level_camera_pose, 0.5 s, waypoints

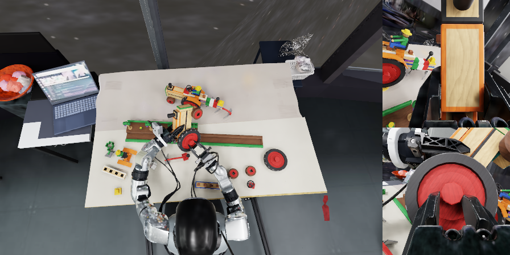R -10 845 258, -69 -21 69, 72 -18 67, 26. L -63 796 333, 75 -8 66, 55 -47 -69, 31. Camera 1031, -2 93 37, 100 2 0
R498711314431479569572482567026 L484699333575492566555453431031

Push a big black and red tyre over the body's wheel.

R497711314431479569572482567038 L484699333574493567556453432018
